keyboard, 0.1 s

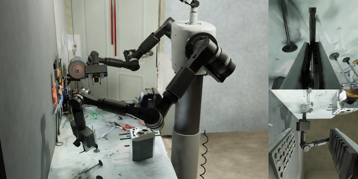R -231 630 1858, 13 40 -91, 99 -2 13, 38. L -234 810 1371, 8 96 26, -65 -14 74, 5. Camera 909, 0 34 94, 100 0 0

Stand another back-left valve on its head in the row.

R> x1 L> r4 i1 e11 j3 x5
